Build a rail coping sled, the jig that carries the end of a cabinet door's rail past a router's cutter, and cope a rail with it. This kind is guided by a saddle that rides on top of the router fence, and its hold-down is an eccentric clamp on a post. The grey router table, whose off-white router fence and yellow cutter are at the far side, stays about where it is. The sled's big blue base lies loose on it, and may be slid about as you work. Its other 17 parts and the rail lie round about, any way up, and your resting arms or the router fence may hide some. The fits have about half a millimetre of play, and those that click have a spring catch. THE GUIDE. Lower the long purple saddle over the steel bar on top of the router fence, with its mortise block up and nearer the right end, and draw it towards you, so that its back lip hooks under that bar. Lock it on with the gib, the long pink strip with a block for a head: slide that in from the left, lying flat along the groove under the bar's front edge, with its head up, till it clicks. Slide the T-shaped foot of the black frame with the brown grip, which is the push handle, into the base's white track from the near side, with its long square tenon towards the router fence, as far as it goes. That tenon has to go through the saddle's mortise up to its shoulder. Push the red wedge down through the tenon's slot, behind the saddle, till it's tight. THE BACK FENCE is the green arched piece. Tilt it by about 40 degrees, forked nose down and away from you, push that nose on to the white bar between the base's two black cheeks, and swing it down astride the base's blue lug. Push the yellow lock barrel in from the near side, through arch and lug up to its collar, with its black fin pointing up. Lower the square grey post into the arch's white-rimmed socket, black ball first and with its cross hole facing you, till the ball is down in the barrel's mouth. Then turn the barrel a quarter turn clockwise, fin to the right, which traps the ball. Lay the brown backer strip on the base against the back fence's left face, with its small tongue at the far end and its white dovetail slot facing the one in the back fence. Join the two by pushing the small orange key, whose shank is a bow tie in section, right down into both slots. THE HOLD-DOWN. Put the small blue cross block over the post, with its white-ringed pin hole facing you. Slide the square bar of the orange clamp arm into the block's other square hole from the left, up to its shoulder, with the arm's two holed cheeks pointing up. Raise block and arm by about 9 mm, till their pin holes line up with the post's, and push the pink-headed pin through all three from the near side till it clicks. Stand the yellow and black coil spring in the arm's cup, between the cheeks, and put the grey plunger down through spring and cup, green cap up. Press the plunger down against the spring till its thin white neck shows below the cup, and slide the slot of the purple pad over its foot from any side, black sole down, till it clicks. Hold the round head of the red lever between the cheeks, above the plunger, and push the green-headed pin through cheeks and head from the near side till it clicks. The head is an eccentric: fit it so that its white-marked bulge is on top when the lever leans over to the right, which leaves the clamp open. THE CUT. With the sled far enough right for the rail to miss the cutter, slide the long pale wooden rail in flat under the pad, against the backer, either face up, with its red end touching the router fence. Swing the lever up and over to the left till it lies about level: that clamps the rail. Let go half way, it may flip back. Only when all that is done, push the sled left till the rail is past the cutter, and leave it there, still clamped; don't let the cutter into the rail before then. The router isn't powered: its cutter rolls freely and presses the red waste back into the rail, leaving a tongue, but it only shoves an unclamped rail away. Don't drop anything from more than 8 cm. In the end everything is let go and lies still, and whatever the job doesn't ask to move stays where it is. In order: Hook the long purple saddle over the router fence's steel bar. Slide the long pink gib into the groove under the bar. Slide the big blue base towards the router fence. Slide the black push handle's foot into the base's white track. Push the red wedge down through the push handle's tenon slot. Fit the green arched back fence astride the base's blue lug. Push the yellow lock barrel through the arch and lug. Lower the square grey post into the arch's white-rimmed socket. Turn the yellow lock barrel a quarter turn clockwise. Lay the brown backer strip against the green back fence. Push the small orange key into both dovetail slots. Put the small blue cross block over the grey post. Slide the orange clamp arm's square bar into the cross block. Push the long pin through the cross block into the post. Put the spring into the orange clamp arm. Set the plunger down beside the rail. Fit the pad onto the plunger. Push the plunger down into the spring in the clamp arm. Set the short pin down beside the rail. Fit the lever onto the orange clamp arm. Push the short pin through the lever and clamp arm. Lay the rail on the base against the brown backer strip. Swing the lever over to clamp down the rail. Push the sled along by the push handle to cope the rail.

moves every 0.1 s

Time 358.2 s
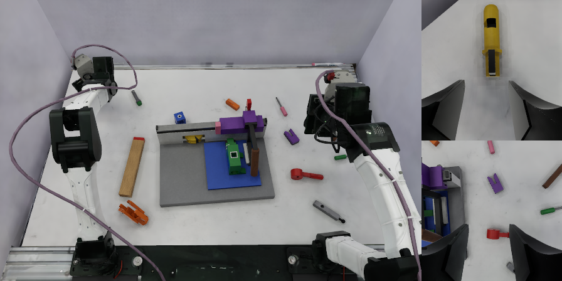C558 R572677371496565576600505501049 L392725434436557551565504576054

R519516486493490496500 L496498506504497503500
R518519485493489497500 L497498505503497503500
R515523484492488497500 L498497504503497503500
R510521486493489498500 L498498503502497503500
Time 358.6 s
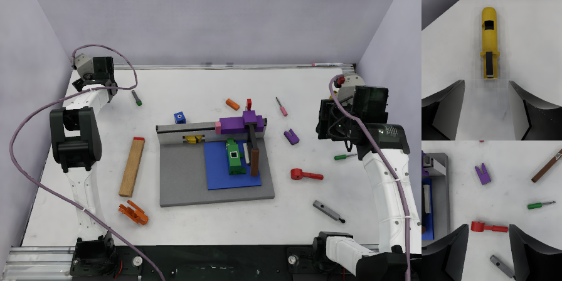C558 R580681369494569572600502506049 L392725434436557552565503576054

R513522486493491498500 L498498503502497503500
R509521488494490499500 L498498503502497503500
R507520489494491500500 L498498503502497503500
R508520489494493500500 L498498503502497503500
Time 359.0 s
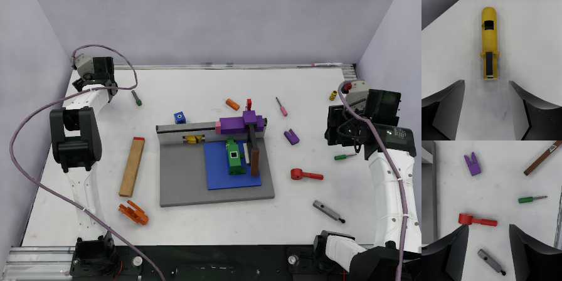C558 R586684367493571570599500510049 L392725434436557552565503576054

R503520490494492501500 L498497503502497503500
R503520491494493501500 L498498503502497503500
R500518492494494501500 L498497502502497502500
R499517493495494502500 L498496502502498502500
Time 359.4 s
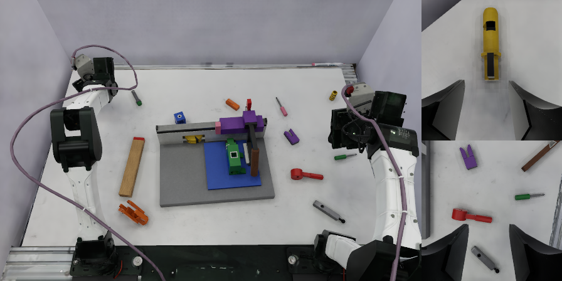C558 R588686366491573568599499514049 L391726434435556551564504577054

R498516492495495502500 L499496503502498502500
R499517492495496502500 L499496503502498502500
R499517492495496502500 L499496502502498502500
R499518492495495502500 L499496502502498502500
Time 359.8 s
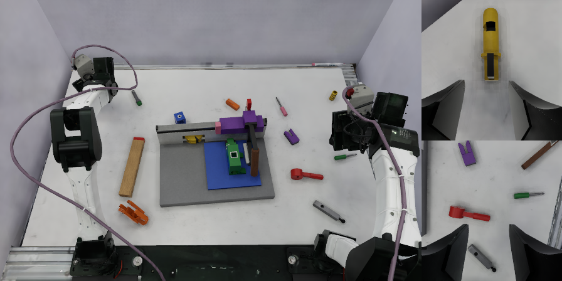C558 R590688365491574566599498516049 L391726435435556552564504577054

R499516493495496502500 L499496502502498502500
R497514493495496502500 L499496502501498502500
R494511494496496503500 L499497502
R494510494496497503500 L499497502
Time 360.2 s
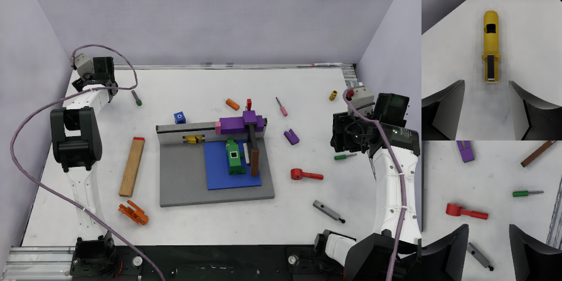C558 R591689364490575565599498517049 L391725435434555551564504577054

R494510494497497503500 L499498501
R495509495497498503500
R495509495497498503500
R495509495497498503500
R494509495497498503500
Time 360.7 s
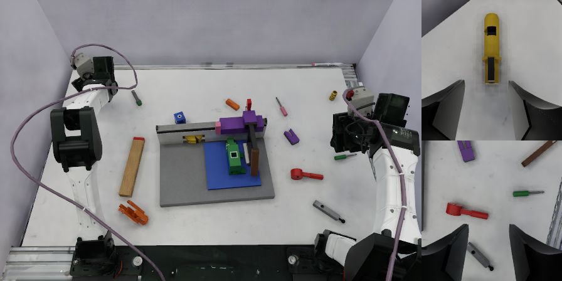C558 R591690364490575565598498517049 L390724435433554551563504578054

R494509495497498503500
R495509495497498503500
R495509495497498503500
R494509495497498503500
